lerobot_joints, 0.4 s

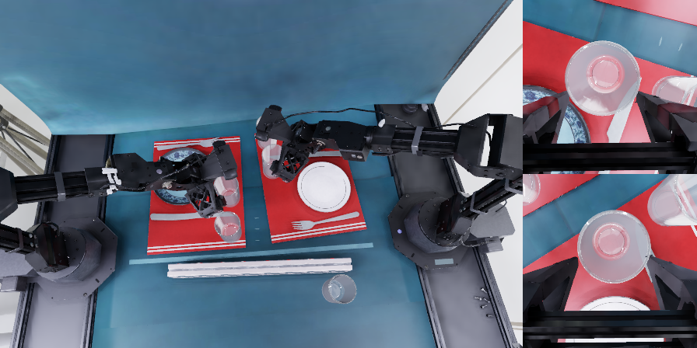R joints -28 5 24 1 36 -1, 202 -83 108, 20 37 -91, 89 -46 1, 67. L joints 18 0 31 1 34 0, 130 85 101, 14 -39 -91, -95 -30 -1, 67. Camera -156 -8 870, 38 -3 -92, -8 -100 0
{"right_j1.pos": -27.7, "right_j2.pos": 5.4, "right_j3.pos": 24.5, "right_j4.pos": 1.3, "right_j5.pos": 35.5, "right_j6.pos": -1.1, "right_grip.pos": 99, "left_j1.pos": 18.2, "left_j2.pos": -0.3, "left_j3.pos": 31.3, "left_j4.pos": 0.8, "left_j5.pos": 34.5, "left_j6.pos": 0.3, "left_grip.pos": 99}

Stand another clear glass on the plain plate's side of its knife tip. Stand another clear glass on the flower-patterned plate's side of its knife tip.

{"right_j1.pos": -27.4, "right_j2.pos": -1.2, "right_j3.pos": 21.5, "right_j4.pos": 1.0, "right_j5.pos": 45.0, "right_j6.pos": -0.9, "right_grip.pos": 100, "left_j1.pos": 18.3, "left_j2.pos": -6.9, "left_j3.pos": 28.1, "left_j4.pos": 0.4, "left_j5.pos": 44.5, "left_j6.pos": 0.5, "left_grip.pos": 100}
